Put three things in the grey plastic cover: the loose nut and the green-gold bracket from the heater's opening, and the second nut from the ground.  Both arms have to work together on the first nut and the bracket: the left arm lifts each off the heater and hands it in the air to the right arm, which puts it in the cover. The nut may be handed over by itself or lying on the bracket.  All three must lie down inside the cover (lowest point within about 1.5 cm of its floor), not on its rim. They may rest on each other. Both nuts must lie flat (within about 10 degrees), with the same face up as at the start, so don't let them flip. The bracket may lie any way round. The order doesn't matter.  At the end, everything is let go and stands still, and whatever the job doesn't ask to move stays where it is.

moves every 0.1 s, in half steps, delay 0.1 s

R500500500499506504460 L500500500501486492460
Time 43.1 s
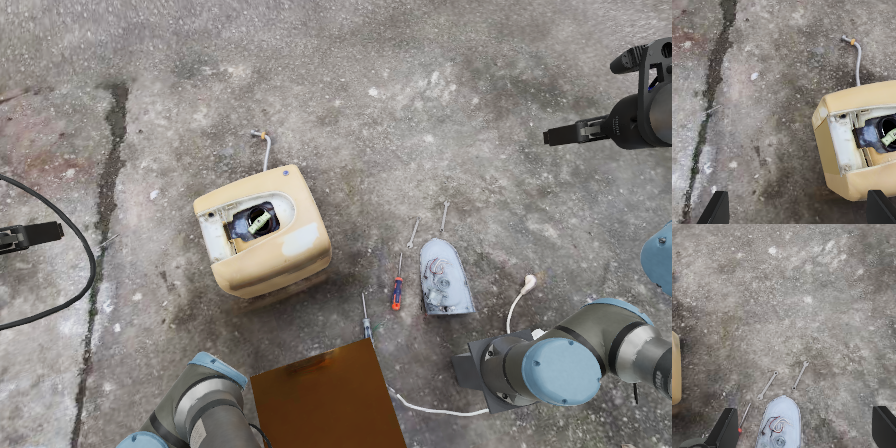C569 R601631340491588547598499520087 L383632296491588546598499520088

R500500500499514508460 L500500500502470484460
R500500500498524514460 L500500500504448472460
R500500500498530516460 L500498500507436467462
R500502500495538519469 L500498500509418459478
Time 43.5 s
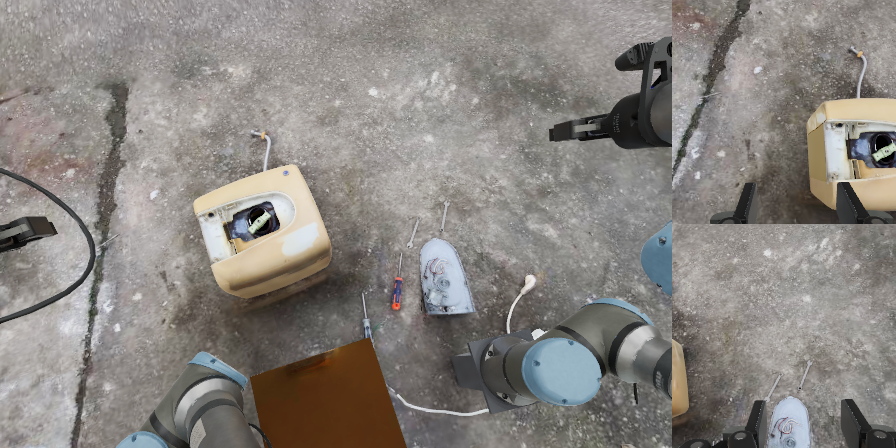C569 R601631340491588547599506508047 L383632296491589546588485546047

R500502500495542521475 L500498500509410453486
R500502500494546523490 L500500500510402449500
R500500500496546526500 L500500502510400447500
R500500500496546526500 L500500502510398449500
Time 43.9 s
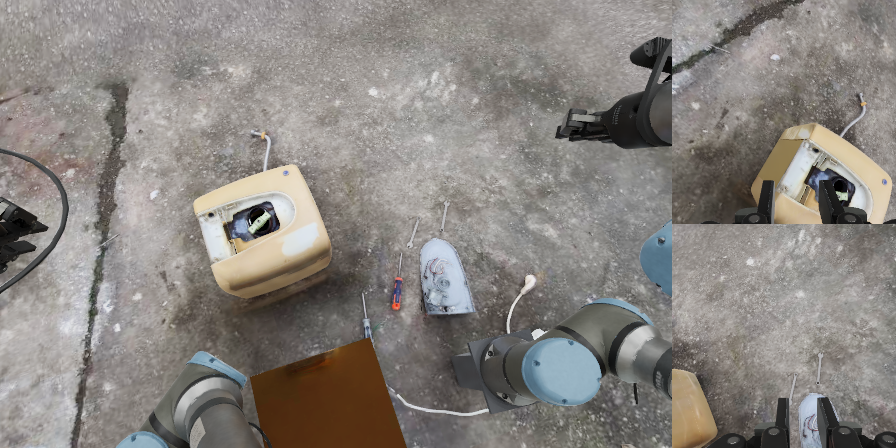C569 R601631340491588547596520480022 L383632296491588546538461583032

R500502500496544526500 L500500500510402449500
R500502498495540521500 L500500500509412455500
R500502498495536519500 L500500500509422459500
R500500498498528514500 L500502500507440469500
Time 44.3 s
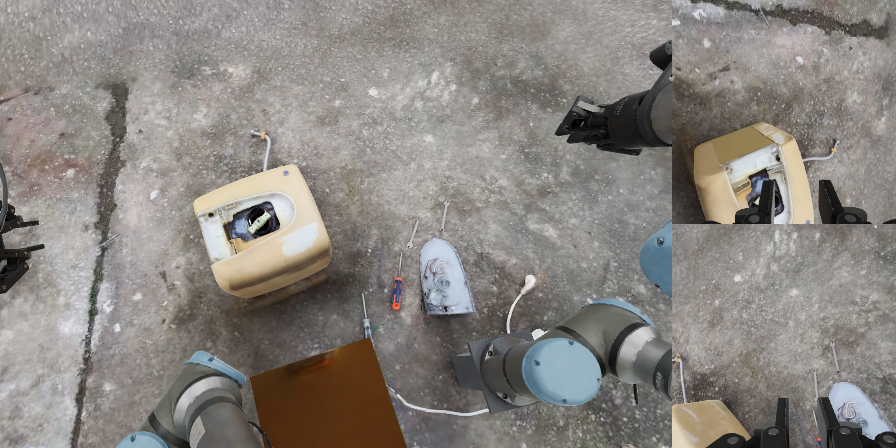C569 R601631340491588547584532456022 L383632296491588546475454585032

R500498500498524512500 L500500500506452475500
R500500500499512506500 L500500500502474486500
R500502500499506504500 L502500500501488494500
L500500500
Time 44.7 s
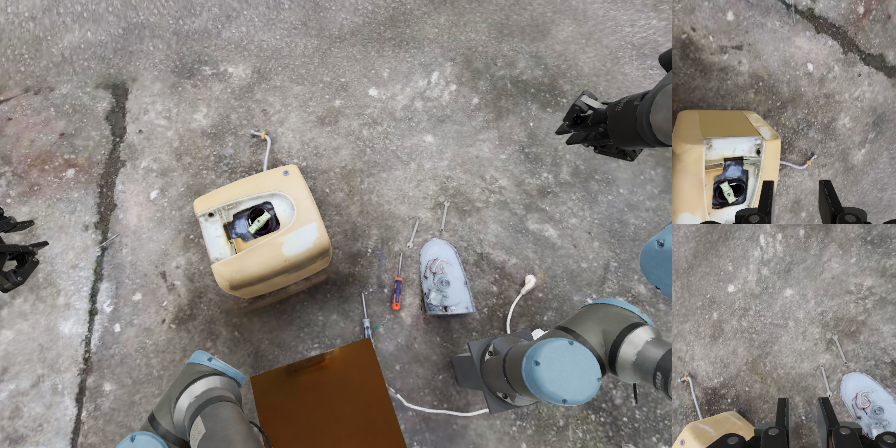C569 R601631340491588547577536447022 L383632296491588546452456576032

hold
hold
R499502504
R495508517498500500500
R486516536496502499500
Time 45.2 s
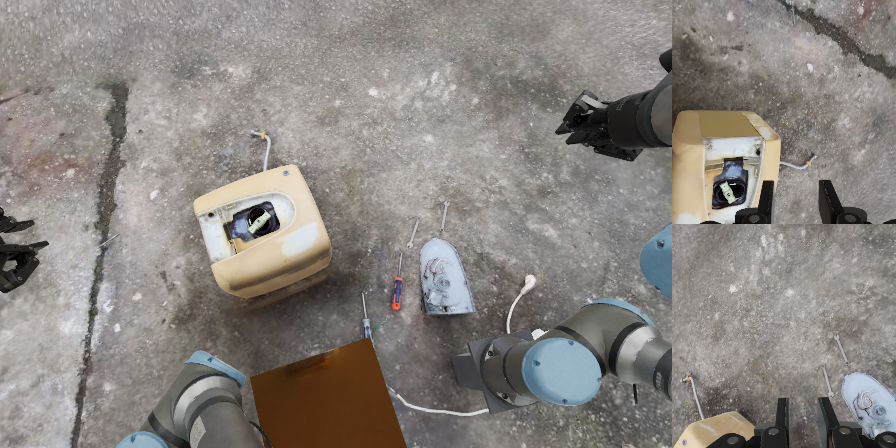C569 R601631341491588547577537447022 L383632296491588546452455576032

R479524557494502497500
R472530577492504499500
R469544594490504498500
R464560610490506498500
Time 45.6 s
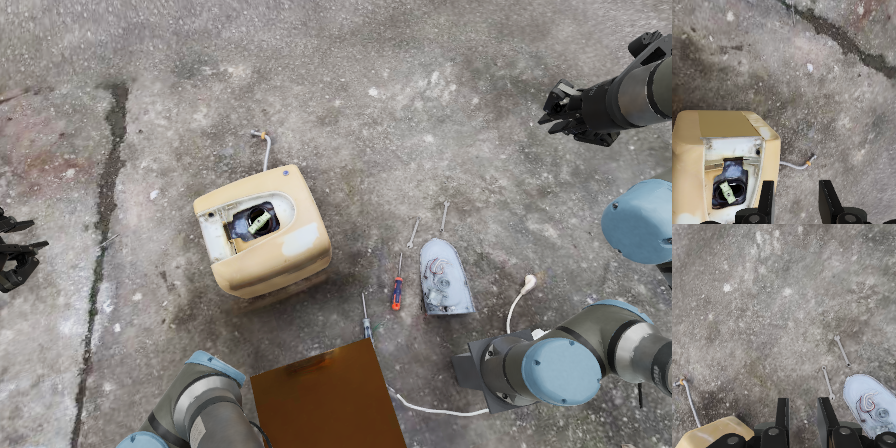C569 R596638353493590542576532444022 L383632296491588546452455576032

R465576622488506498500
R467596632488508498500
R470618637486508498500
R476642640486508498500
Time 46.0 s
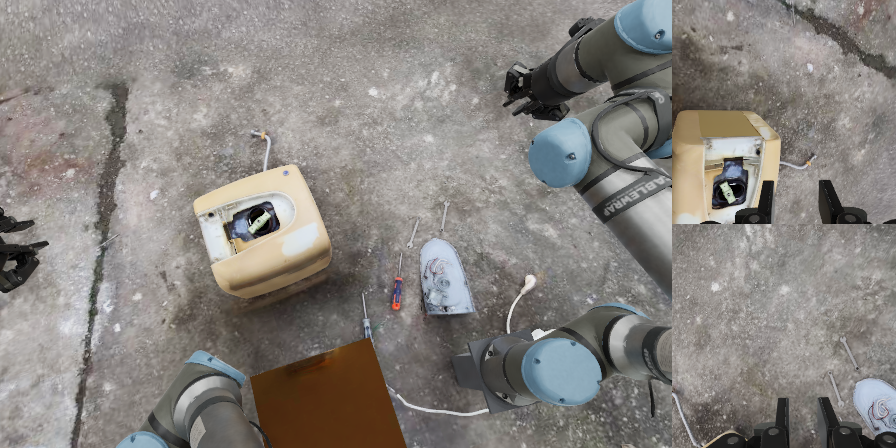C569 R590656376496594535574526438022 L383632296491588546452456576032

R482662639484508498500
R491684632484508499500
R499702621484508499500
R511718609484510499500
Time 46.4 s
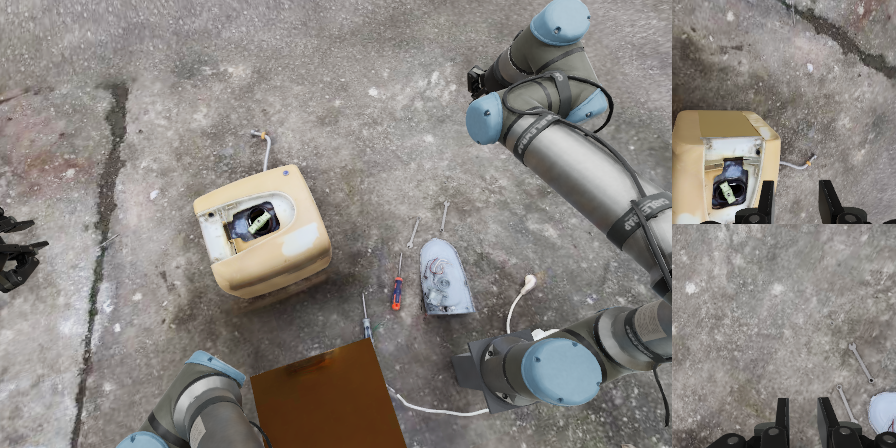C569 R588684397498596526571520433022 L383632296491588546452455576032

R518730594482510499500
R527738575484510499500
R532740556484510499500
R537738536486508500500
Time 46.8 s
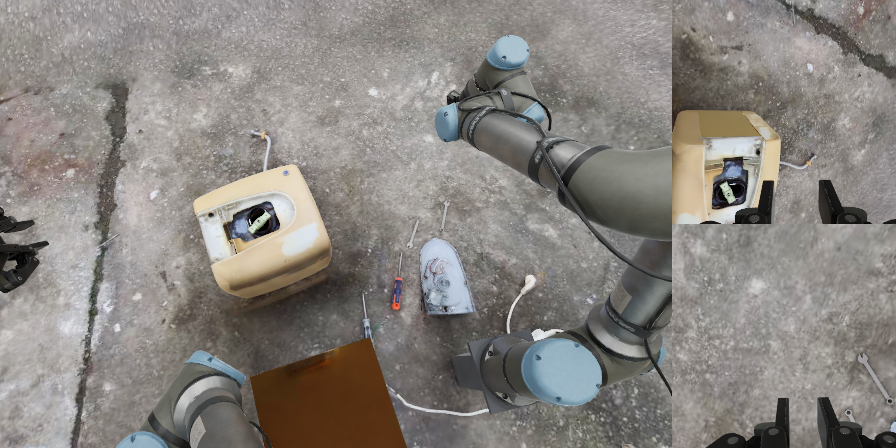C569 R593732414501599515566511426022 L383632296491588546452455576032

R539730520486508502500
R540718504488508502500
R540700492488508500500
R537678484490506500500
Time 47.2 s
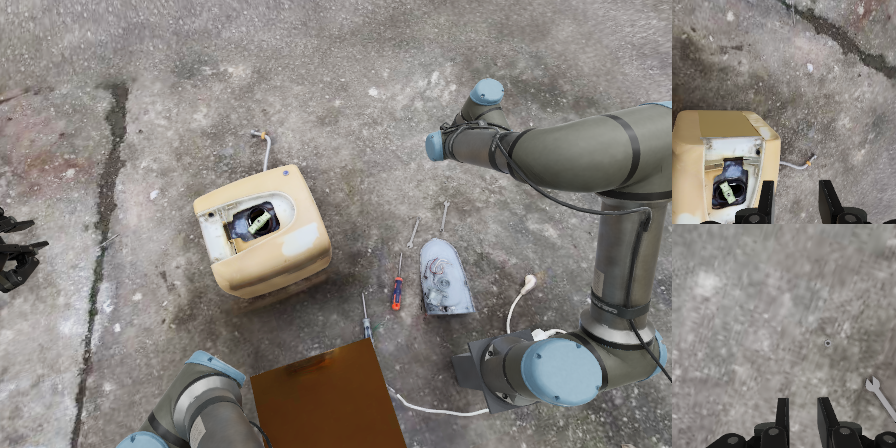C569 R600772415501600505562504422022 L383632296491588546452455576032

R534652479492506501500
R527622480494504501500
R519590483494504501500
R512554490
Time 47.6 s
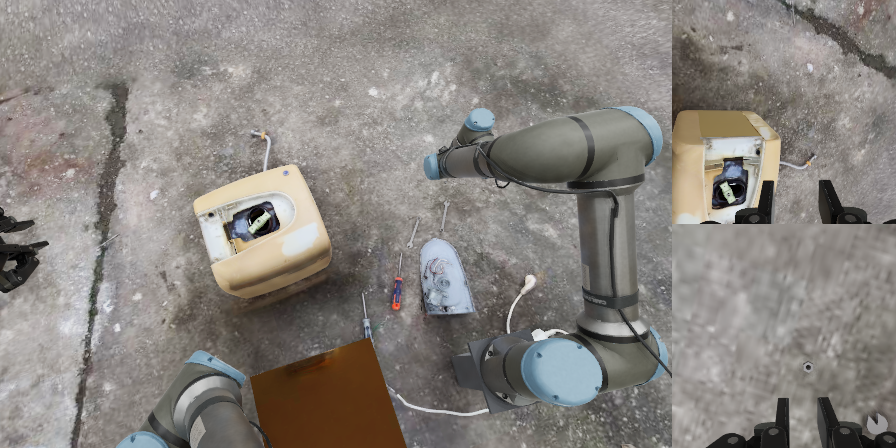C569 R606797410500600500560500420022 L383632296491588546452455576032

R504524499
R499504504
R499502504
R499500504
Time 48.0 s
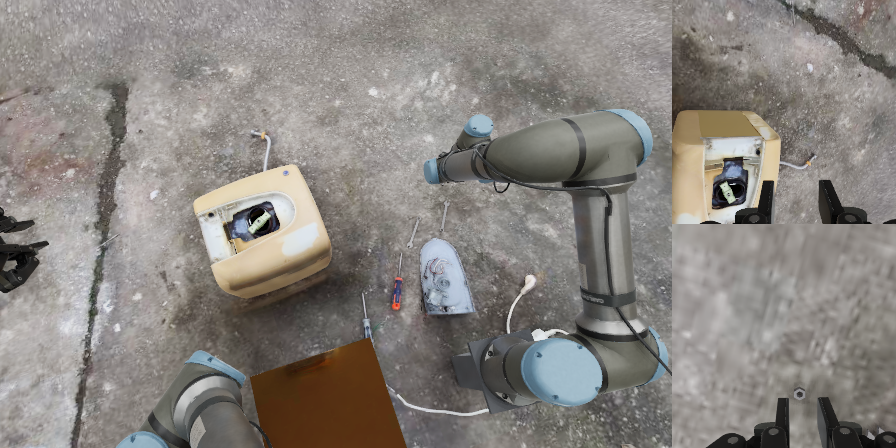C569 R606800409500600499560499420022 L383632296491588546452455576032

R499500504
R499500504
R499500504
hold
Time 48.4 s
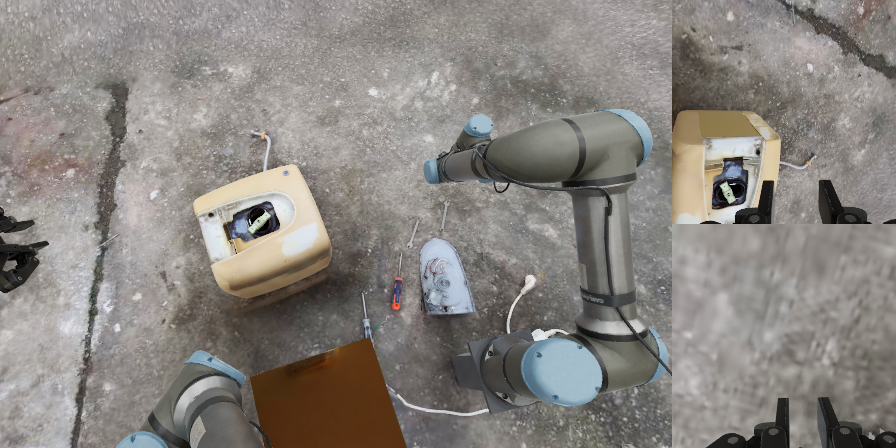C569 R606800410500600499560500420022 L383632296491588546452455576032

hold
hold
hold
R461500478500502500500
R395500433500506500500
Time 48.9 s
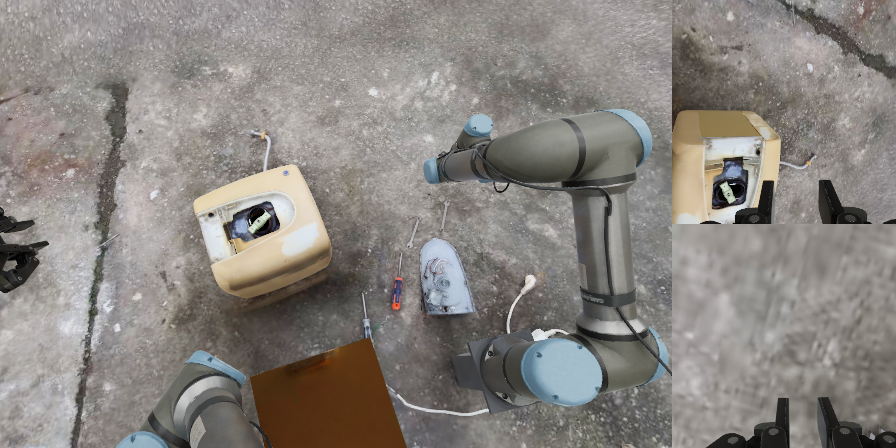C569 R605800410500600500559500419022 L383632296491588546452455576032

R369500408500508500500
R417496438
R475496478
R501498496
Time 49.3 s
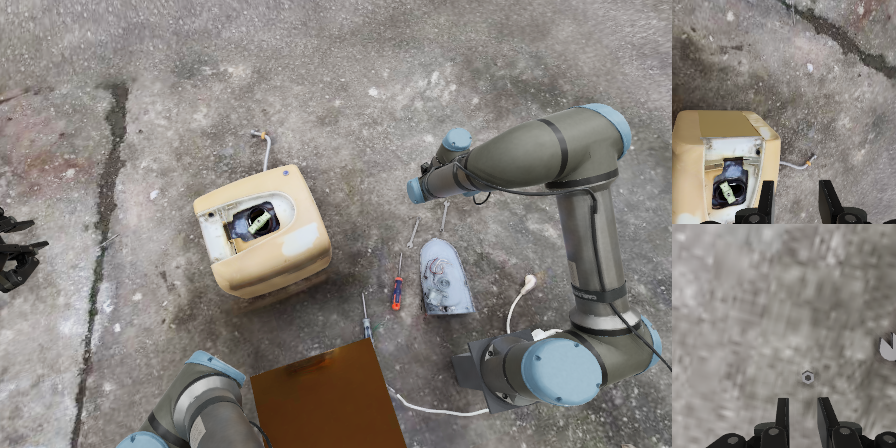C569 R589800399500600500556500417022 L383632296491588546452455576032

R501498496
hold
R501498496
hold
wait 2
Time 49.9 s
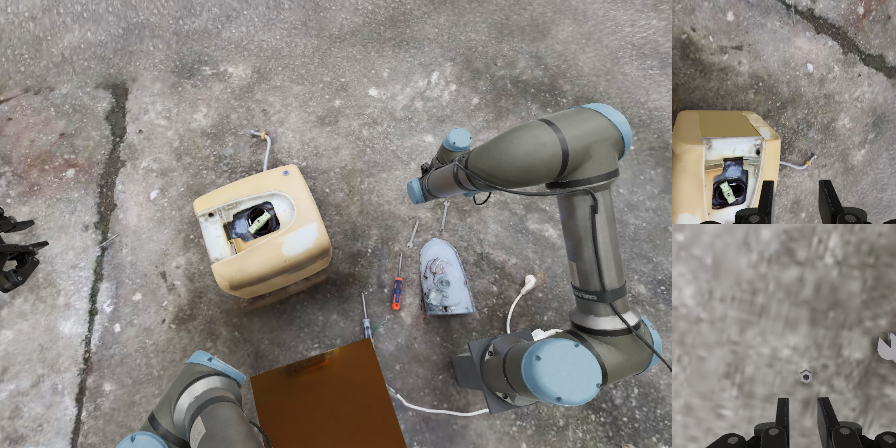C569 R589800398500600500556500417022 L383632296491588546452455576032

hold
R500500500500494500500
R498500498500480500500
R498500498500476500500
R498500498500484500500
hold
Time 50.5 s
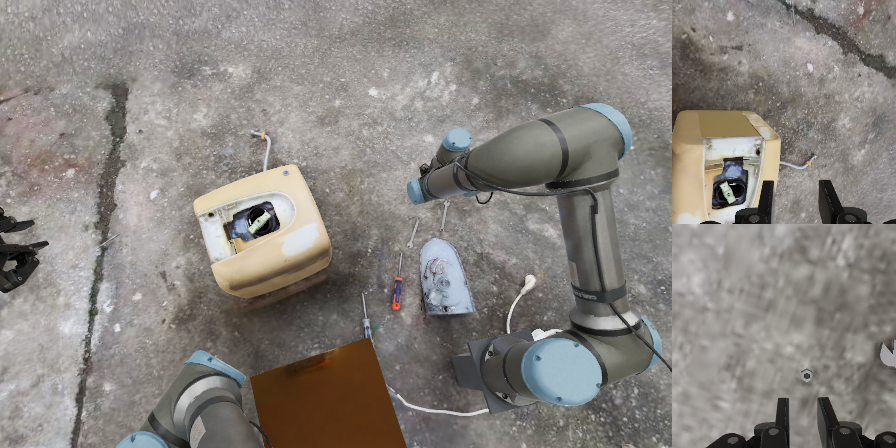C569 R588800398500600500565500424022 L383632296491588546452455576032

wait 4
R500500500500504500500
hold
hold
hold
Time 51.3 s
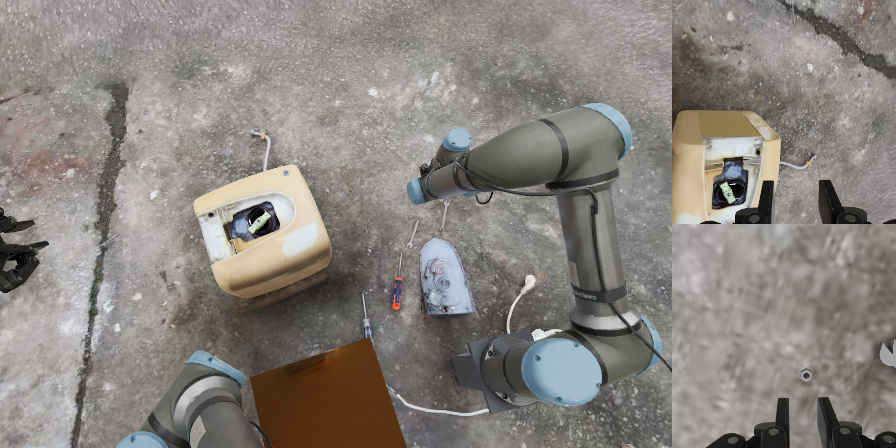C569 R588800398500600500564500423022 L383632296491588546452455576032

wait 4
R500500500500502500500
hold
hold
hold
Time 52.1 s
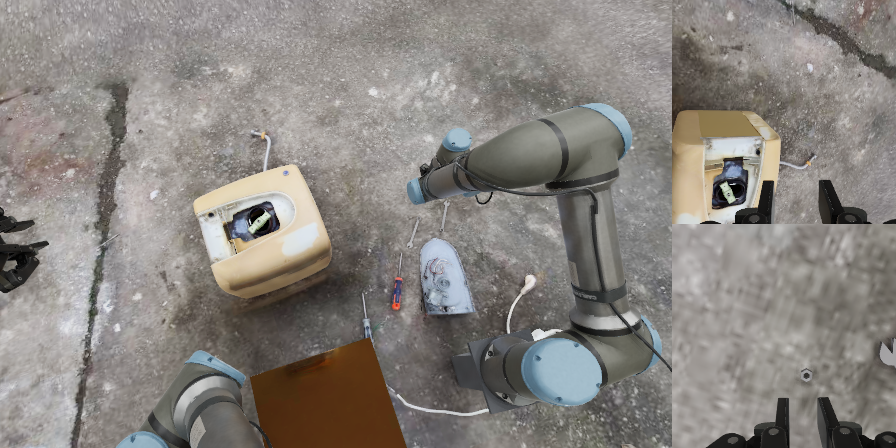C569 R588800398500600500563500423022 L383632296491588546452455576032

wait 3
R506520503500504500500
R519556505500508500500
R525574506500510500500
R517550507
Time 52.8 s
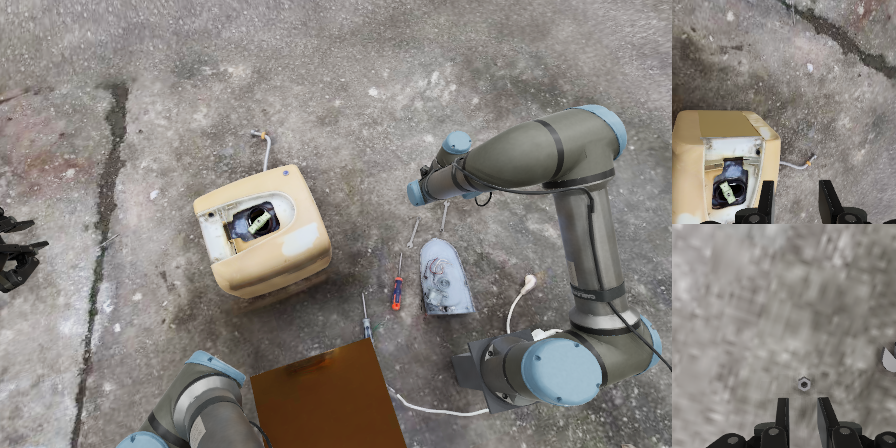C569 R591807398500600500561500420022 L383632296491588546452455576032

R505518505
R499502504
R499502504
hold
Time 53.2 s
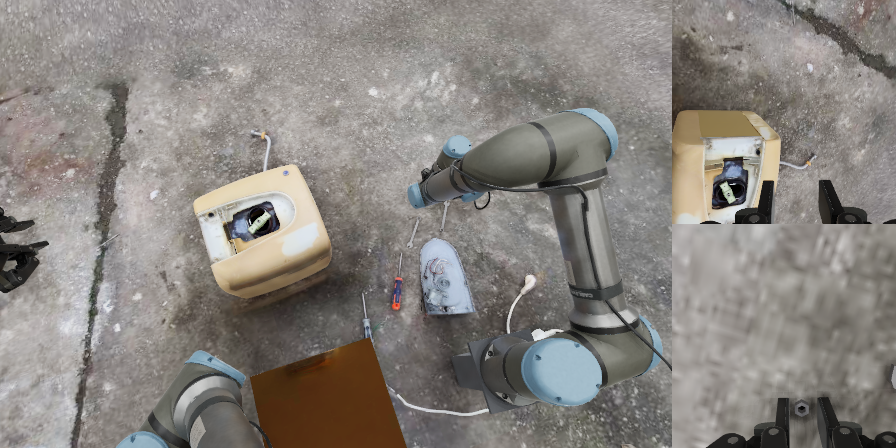C569 R591809399500600500560500420022 L383632296491588546452455576032

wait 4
R502502500
hold
hold
R500502500
hold
hold
hold
R500502500
hold
R500502500
R500502500
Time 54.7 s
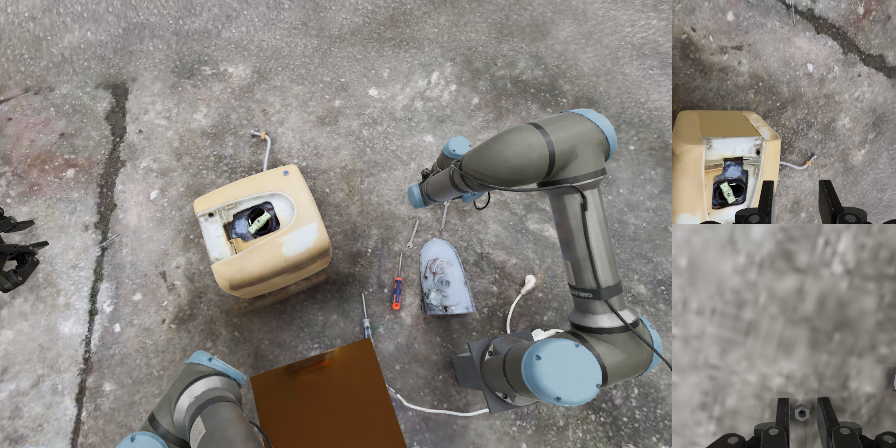C569 R592810399500600500560500420022 L383632296491588546452456576032

hold
R500504500
R500500500
hold
R500498498
hold
R501498496
R501496496
R501496496498500500478
R501496496498500500478
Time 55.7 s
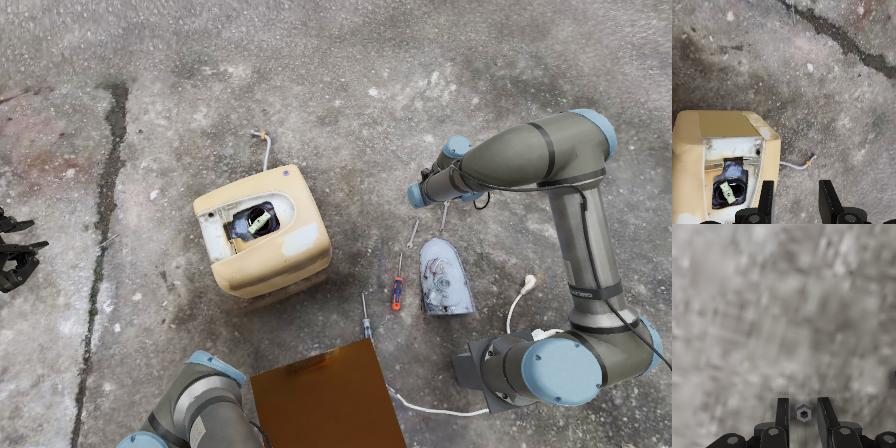C569 R592810399500600500560500420021 L383632296491588546452456576032

R501498496498500500479
R498498500500500500492
R498498500500500500492
R500500498500500500492
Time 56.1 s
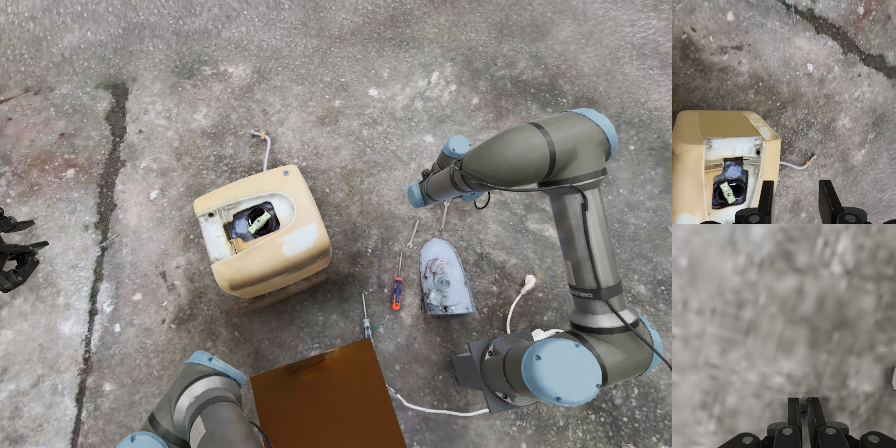C569 R592809398500600500560500420008 L383632296491588546452456576032

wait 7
R500500500
R500480500
R500460500
R503428482
R504414464
R508412434
